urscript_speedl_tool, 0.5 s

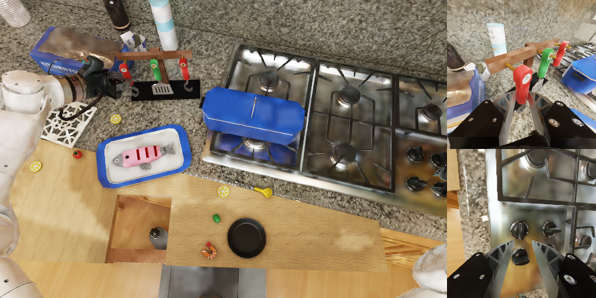R 613 758 224, -4 96 28, 24 -26 94, 36. L -301 700 539, 56 57 60, 76 -7 -65, 20. Camera 849, 0 92 40, 100 0 0

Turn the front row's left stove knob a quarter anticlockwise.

speedl(in_tool([0.000, 0.000, 0.000, 0.00, 0.00, 0.00]), a=5) # right
rq_move(150) # right
speedl(in_tool([0.011, -0.017, 0.015, 0.00, 0.00, 0.00]), a=5) # left
rq_move(230) # left
